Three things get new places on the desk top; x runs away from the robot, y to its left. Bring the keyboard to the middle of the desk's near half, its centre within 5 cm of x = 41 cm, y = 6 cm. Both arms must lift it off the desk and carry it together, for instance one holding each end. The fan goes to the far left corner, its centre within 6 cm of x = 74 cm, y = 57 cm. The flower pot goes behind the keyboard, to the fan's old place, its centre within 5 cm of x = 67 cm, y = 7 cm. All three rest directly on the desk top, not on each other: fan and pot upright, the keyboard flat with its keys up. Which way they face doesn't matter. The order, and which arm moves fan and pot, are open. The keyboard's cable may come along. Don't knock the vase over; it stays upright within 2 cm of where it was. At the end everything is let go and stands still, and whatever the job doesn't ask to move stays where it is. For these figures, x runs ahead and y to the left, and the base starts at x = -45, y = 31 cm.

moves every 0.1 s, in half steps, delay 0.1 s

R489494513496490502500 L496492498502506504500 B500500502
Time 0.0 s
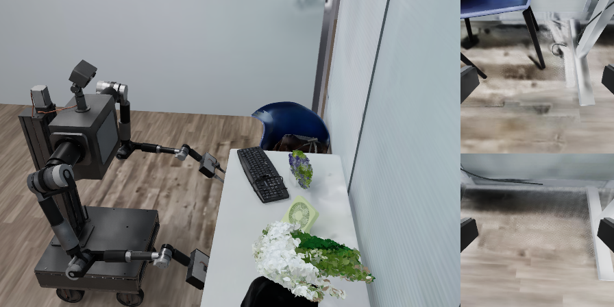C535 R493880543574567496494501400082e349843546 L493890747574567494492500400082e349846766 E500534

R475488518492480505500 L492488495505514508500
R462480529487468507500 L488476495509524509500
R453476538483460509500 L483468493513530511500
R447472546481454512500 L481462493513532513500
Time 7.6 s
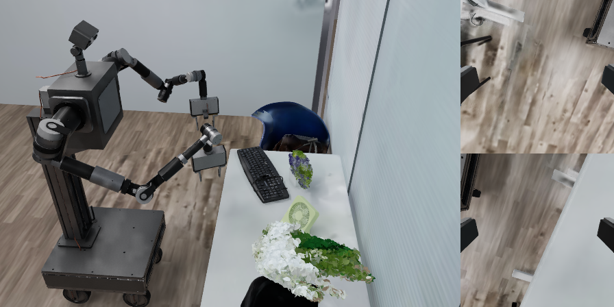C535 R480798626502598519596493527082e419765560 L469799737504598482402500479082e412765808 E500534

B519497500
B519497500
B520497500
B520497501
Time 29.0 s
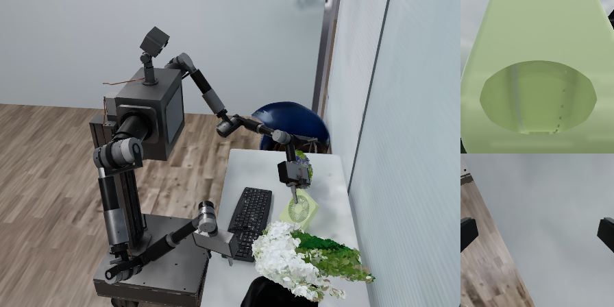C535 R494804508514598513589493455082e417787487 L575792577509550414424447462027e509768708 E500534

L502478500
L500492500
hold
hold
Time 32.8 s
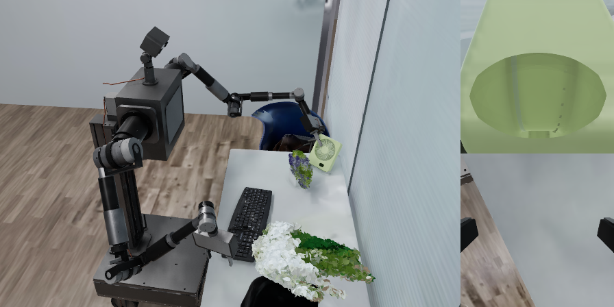C535 R494804508514598513589493455082e417787487 L623801697535552422440449439027e509766763 E500534

L500516500
L500504500
hold
hold
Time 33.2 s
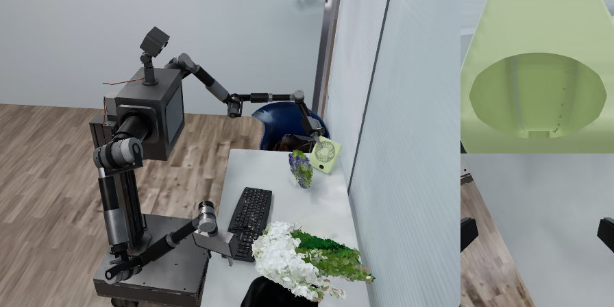C535 R494804508514598513589493455082e417787487 L623803697535551422440448439027e509766762 E500534

L498500500500500500523
L500500500500500500523
L500502500500500500508
hold
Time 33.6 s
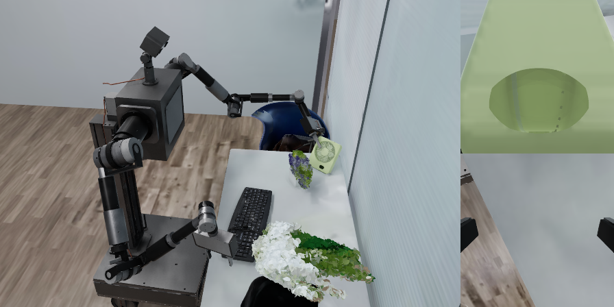C535 R494804508514598513589493455082e417787487 L623803697535552422440448439049e508767762 E500534

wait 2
L486496516500500500508
L473492533500500500508
L465488548500500500516
L461486557500500500514
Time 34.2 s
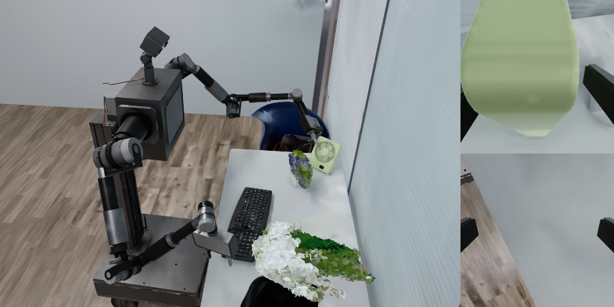C535 R494804508514598513589493454082e417787487 L620801700535551421439448440062e506768765 E500534

L466486554500500500514
L473488545500500500511
L486492525
L497498507
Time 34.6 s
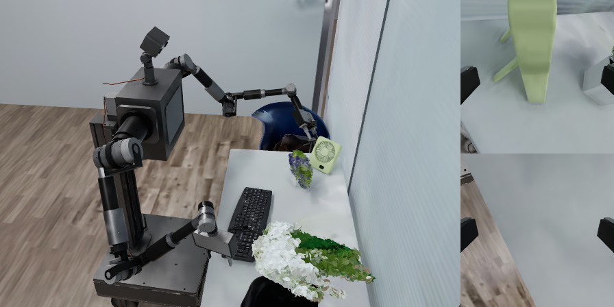C535 R494804508514598513589493454082e417787487 L614798710534551421439448440081e500770772 E500534

L500500500
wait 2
L473512484500504490500
L448522468499508482500
L423538452498512474500
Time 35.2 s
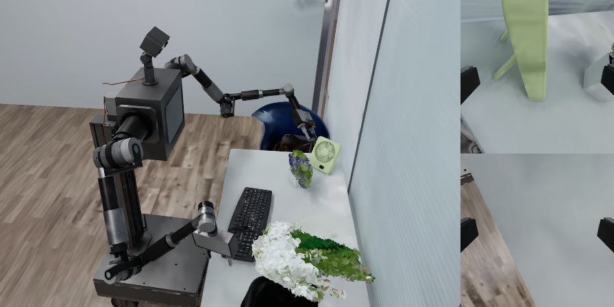C535 R494804508514598513589493454082e417787487 L610799709536549421435452441081e495774773 E500534

L409544438498516466500
L409548428498518464500
L420546420497520460500
L438538419497520458500
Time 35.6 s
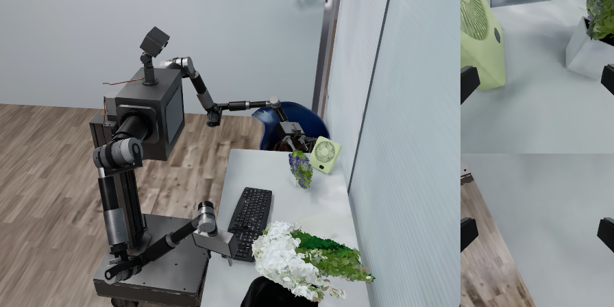C535 R494804508514598513589493454082e417787487 L593808695537539416418472451081e478787769 E500534

L450532421497520460500
L467522435498516466500
L481516448498514474500
L491508473498508486500
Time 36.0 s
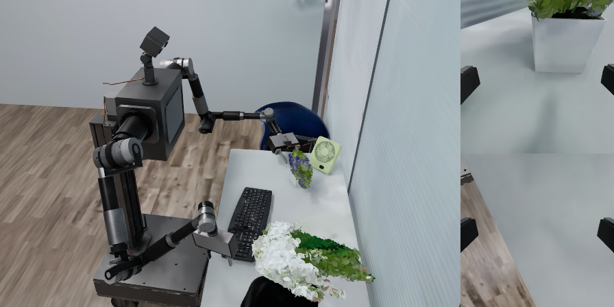C535 R494804508514598513589493454082e417787487 L584814680535528410407498463081e470794761 E500534

L499502492e498504486
hold
hold
hold
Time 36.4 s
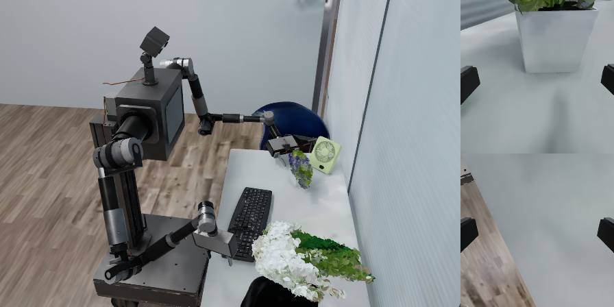C535 R494804508514598513589493454082e417787487 L583815678534526409406500465081e470795758 E500534

hold
L498504478500498502500
L497510456500496502500
L497512446
L499512445500498500500
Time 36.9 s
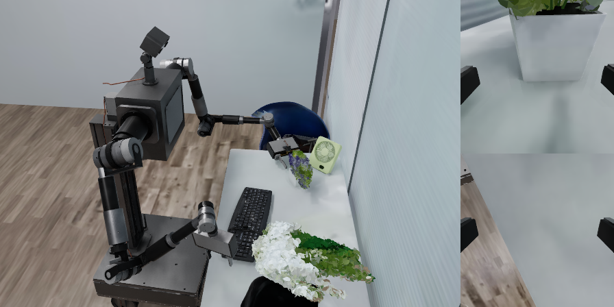C535 R494804508514598513589493454082e417787487 L584816672535526410407500463081e470796755 E500534

L506508452
L509504458
L512504462
L514500461
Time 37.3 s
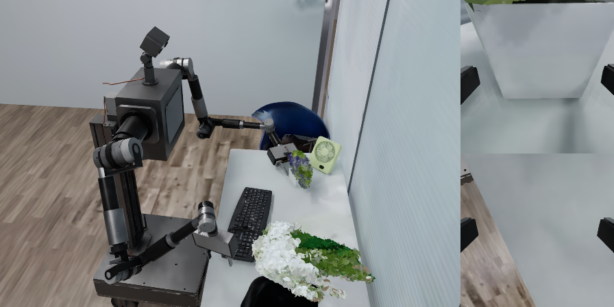C535 R494804508514598513589493454082e417787487 L585818663536526411407500463081e471797750 E500534

L514500463
L514500463
L508500476500500500476
L501498492500500500476
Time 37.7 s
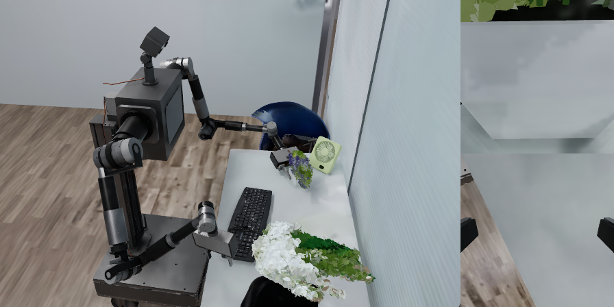C535 R494804508514598513589493454082e417787487 L587819656536526410407500463077e474796745 E500534

L500500500500500500485
L500500500500500500485
L500500500500500500485
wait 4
L500478500
L500458500
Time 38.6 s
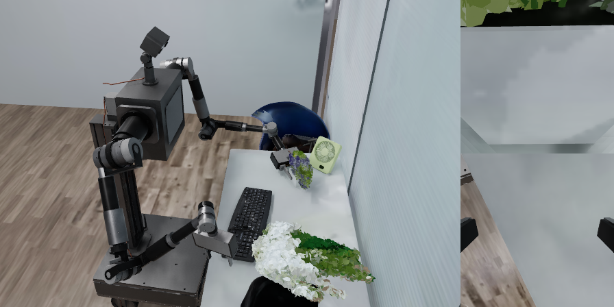C535 R494804508514598513589493454082e417787487 L588818655536526411407500463073e474796745 E500534

L500450500
L500452500
L500472500
L500492500
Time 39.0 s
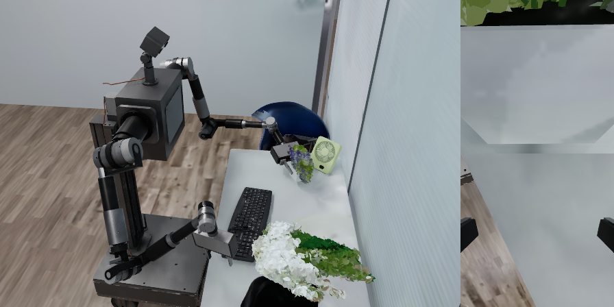C535 R494804508514598513589493454082e417787487 L587809655536526410407499463073e475796746 E500534

hold
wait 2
L499496468500496500490
L498492438500492500490
L494486404500492500490
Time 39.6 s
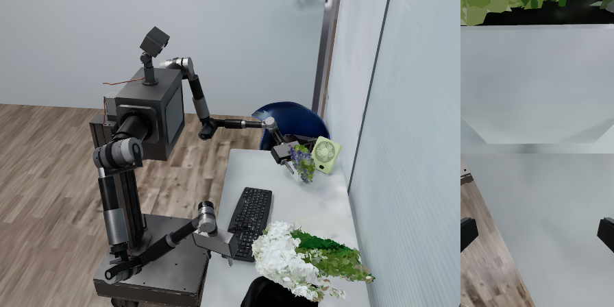C535 R494804508514598513589493454082e417787487 L588808652539527412408500460073e475796743 E500534

L496484387500490500490
L494484377498490500490
L496488377498490500490
L496492377498490500490
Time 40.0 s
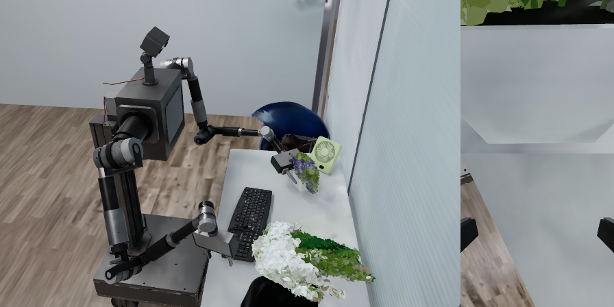C535 R494804508514598513589493455082e417787487 L588806629546527415412500453073e473797727 E500534

L498492377498490500490
L502498376498490500490e511482429
L504500378498492500490e521476440
L505510380502494500490
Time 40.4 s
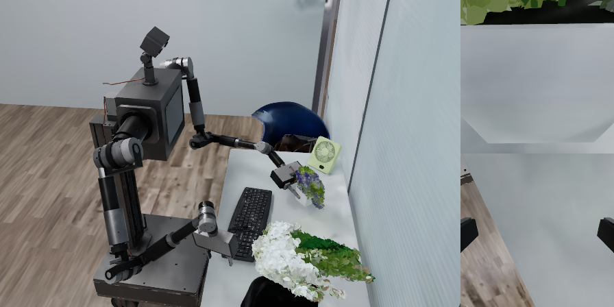C535 R494804508514598513589493455082e417787487 L589807603553526419416499445073e472795707 E500534

L508508379500492500490
L507516395498494500490e526462437
L504530414498496502490e542466471
L502534451
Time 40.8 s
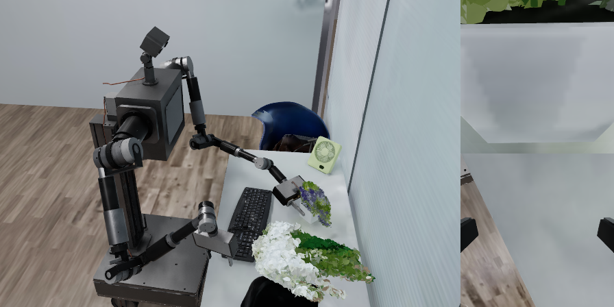C535 R494804508514598513589493454082e417787487 L590810580557526422419498441073e475788693 E500534

L501534480
L501532494
L500530498
L500516500
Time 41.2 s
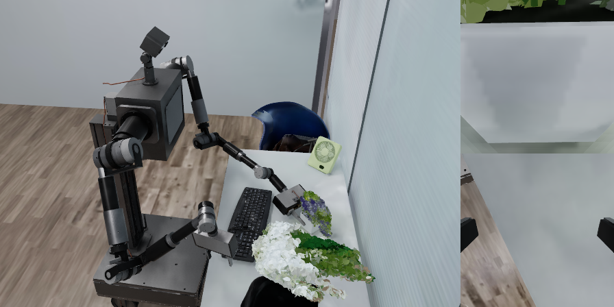C535 R494804508514598513589493454082e417787487 L590818575557526422419498441073e480785692 E500534

hold
hold
hold
L500498500500498500514
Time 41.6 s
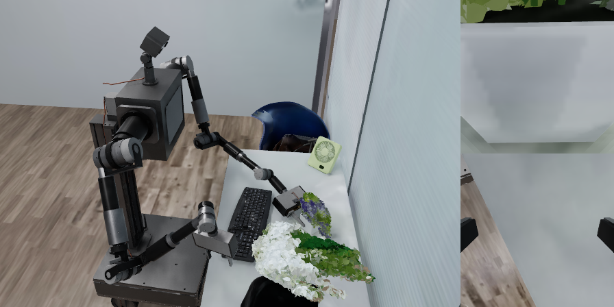C535 R494804508514598513589493454082e417787487 L590819575557526422419499441073e481785692 E500534

L500500500500498500510
hold
hold
hold
